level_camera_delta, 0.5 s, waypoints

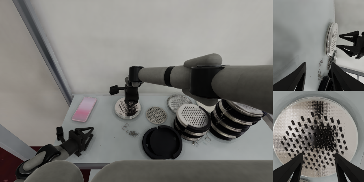R -23 569 477, -12 99 0, -7 -1 100, 49. L -195 574 301, 49 38 78, 20 -92 33, 39. Base. Camera 618, 2 71 71, 100 -2 0

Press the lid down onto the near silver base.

R488513497500496498501 L477510471496494500501 B500500502
